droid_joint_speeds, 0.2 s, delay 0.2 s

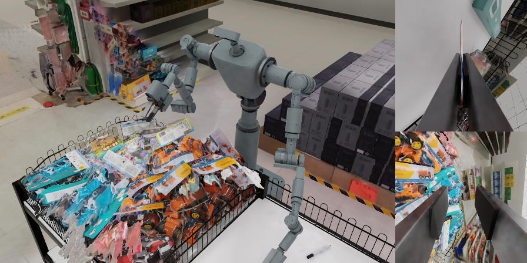R joints 166 -111 -95 -104 -11 92 -83, 622 -107 547, 86 18 -48, 51 -13 85, 36. L joints -144 -75 70 -43 -65 31 -44, 729 666 69, 86 -8 -51, 49 42 76, 1. Camera 1531 1061 1458, -61 -56 -56, -67 74 0

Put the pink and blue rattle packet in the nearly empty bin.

[0.00, 0.00, 0.00, 0.00, 0.00, 0.00, 0.00, 0.59, -0.03, 0.01, -0.01, 0.07, -0.07, -0.01, 0.09, 1.00]
